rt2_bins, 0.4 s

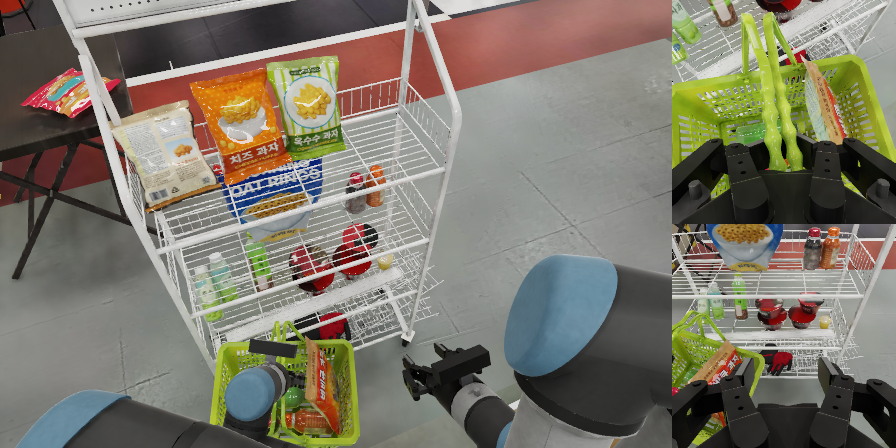R 438 -261 828, 82 0 -58, 0 -100 0, 58. L 573 -3 666, 41 -23 -88, -50 -86 0, 0. Camera 160 24 1656, 60 -23 -77, -37 -93 -1

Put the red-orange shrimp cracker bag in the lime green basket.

0 128 128 128 128 128 128 82 131 126 35 128 128 128 254
